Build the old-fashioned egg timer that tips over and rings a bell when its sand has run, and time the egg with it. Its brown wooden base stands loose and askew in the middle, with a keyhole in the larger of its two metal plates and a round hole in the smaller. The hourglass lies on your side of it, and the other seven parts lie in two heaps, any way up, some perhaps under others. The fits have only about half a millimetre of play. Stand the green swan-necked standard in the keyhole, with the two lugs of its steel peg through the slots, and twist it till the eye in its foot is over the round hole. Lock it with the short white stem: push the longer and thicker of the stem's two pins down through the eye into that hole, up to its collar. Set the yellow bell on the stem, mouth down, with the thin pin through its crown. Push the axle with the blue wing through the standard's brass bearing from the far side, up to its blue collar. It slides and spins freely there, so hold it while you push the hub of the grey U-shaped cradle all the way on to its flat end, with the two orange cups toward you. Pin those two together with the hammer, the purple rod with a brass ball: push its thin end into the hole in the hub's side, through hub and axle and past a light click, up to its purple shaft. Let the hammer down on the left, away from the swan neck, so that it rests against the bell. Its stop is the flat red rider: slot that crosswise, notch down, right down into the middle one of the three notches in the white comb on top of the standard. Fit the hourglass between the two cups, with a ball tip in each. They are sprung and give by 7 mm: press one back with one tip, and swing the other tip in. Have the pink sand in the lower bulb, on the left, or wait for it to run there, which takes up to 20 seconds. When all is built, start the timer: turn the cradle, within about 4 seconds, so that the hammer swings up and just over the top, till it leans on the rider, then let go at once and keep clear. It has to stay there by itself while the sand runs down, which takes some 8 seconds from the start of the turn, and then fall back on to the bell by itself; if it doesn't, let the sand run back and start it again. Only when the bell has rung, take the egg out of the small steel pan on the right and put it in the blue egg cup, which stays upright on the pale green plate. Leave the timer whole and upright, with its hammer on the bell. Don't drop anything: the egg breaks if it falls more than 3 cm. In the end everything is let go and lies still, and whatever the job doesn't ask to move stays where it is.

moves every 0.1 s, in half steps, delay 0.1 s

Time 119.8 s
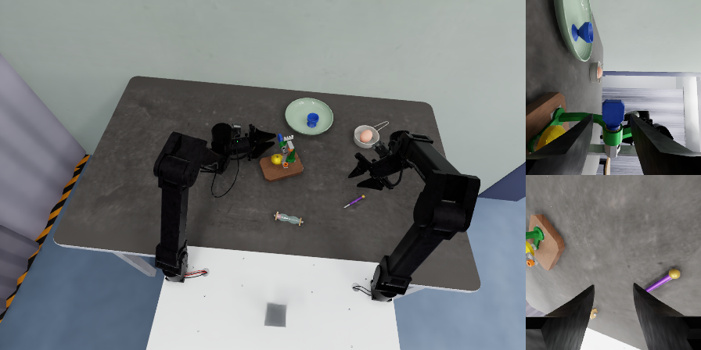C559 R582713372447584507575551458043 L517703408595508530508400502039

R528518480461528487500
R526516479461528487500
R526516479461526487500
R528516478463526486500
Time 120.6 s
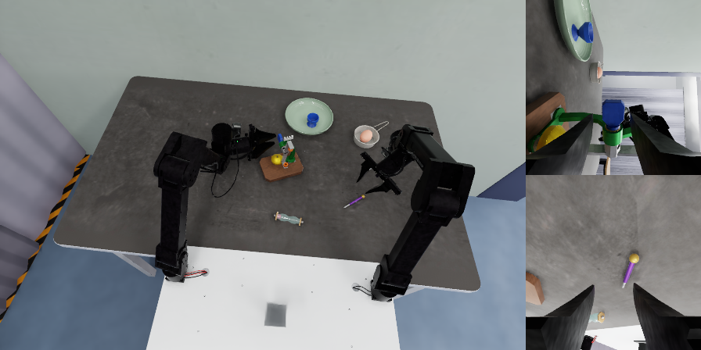C559 R590717369456589488560518422043 L517703408595508530508400502039

R518510481473516488500
R519510480473514488500
R516508482478510490500
R510506484486506493500
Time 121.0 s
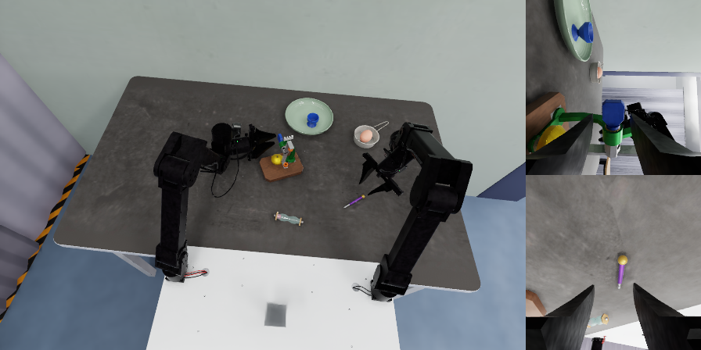C559 R592718368459589481552506415043 L517703408595508530508400502039

R507504486491502495500
R505504487494498496500
R505504487494498496500
R505504487494498496500
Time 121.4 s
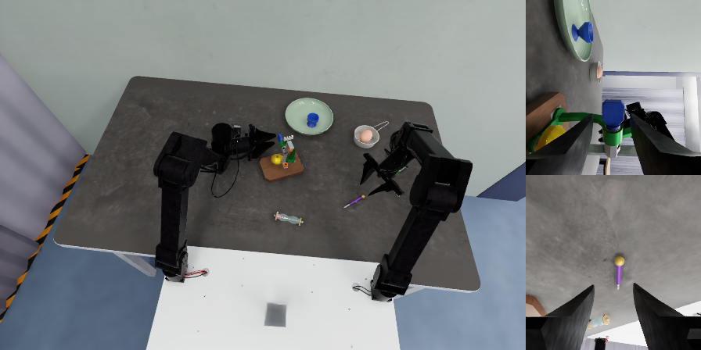C559 R593719368459589480550503414043 L517703408595508530508400502039

R503502488495498498500
R501502493
R500502496
hold
